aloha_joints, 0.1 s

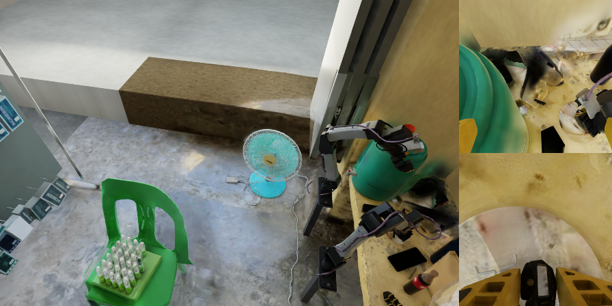R joints 34 110 64 -10 -1 -1, 379 29 25, 45 33 -83, 58 -81 0, 26. L joints -21 67 101 -70 -18 -12, 272 178 404, 83 1 -56, 0 -100 -2, 94. Camera -363 -806 1328, -15 67 -73, 98 22 0
[-0.375, 1.170, 1.763, -1.228, -0.316, -0.207, 1.00, 0.593, 1.927, 1.122, -0.170, -0.018, -0.021, 0.28]

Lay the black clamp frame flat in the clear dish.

[-0.375, 1.170, 1.763, -1.228, -0.316, -0.207, 1.00, 0.589, 1.941, 1.114, -0.156, -0.034, -0.036, 0.44]
